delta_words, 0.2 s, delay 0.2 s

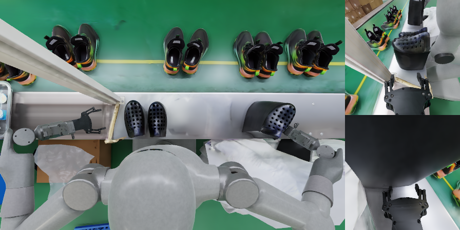R 510 950 34, -62 57 54, 43 -34 84, 70. L -277 828 28, 83 50 25, 23 10 -97, 70. Camera 989, 3 100 6, 100 -3 0

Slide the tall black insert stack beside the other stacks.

R left 63 up 2 away 4 tipnear 1 ccw 14 tipright 2 L right 0 tipaway 0
